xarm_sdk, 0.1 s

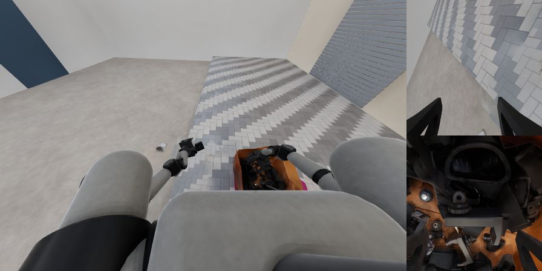R 443 -289 288, -5 16 -99, 96 27 -1, 89. L 535 119 408, 87 -34 -35, -47 -41 -78, 55. Base. Camera 64 59 964, 69 -1 -72, 0 -100 0
right.set_servo_cartesian([443.3, -288.9, 288.4, -179.6, -9.6, 105.6])
right.set_gripper_position(840)
left.set_servo_cartesian([535.1, 118.9, 408.0, -113.9, -31.1, -98.6])
left.set_gripper_position(523)
base.move(0.0, 0.0, 0.0)

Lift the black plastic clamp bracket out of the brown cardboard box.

right.set_servo_cartesian([442.8, -288.5, 277.0, -179.6, -9.5, 105.1])
right.set_gripper_position(839)
left.set_servo_cartesian([535.1, 118.9, 407.8, -114.0, -31.2, -98.5])
left.set_gripper_position(534)
base.move(-0.1, -0.1, 0.0)
